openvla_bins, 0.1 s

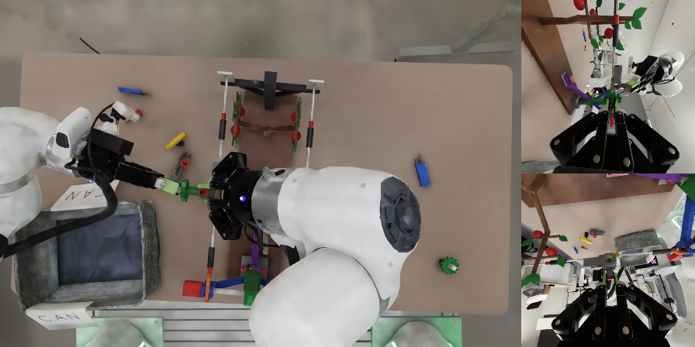R -90 33 588, -65 -2 76, -8 100 -4, 17. L -160 26 642, 94 33 -4, -3 -3 -100, 10. Camera 852, -2 -2 -100

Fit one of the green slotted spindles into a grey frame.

127 128 128 128 128 128 0 128 128 128 128 128 128 0
